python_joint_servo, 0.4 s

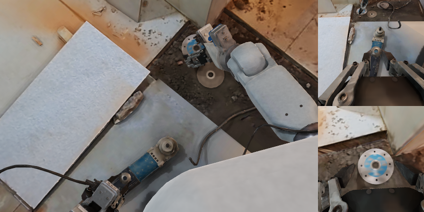R joints -52 78 11 53 5 -23 -14, 525 -169 -20, 53 23 -82, 39 -92 0, 96. L joints 113 -49 -19 -115 -2 9 18, 180 124 157, 43 -56 -71, -79 -61 0, 27. Camera 98 57 1190, 22 -6 -97, -25 -97 0
right.servo_j([-0.901, 1.364, 0.191, 0.924, 0.081, -0.406, -0.249])
right.gripper.move(0.096)
left.servo_j([1.969, -0.847, -0.323, -2.012, -0.038, 0.154, 0.314])
left.gripper.move(0.027)

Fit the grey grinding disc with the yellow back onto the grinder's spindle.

right.servo_j([-1.065, 1.282, 0.194, 1.129, 0.141, -0.351, -0.228])
right.gripper.move(0.097)
left.gripper.move(0.000)
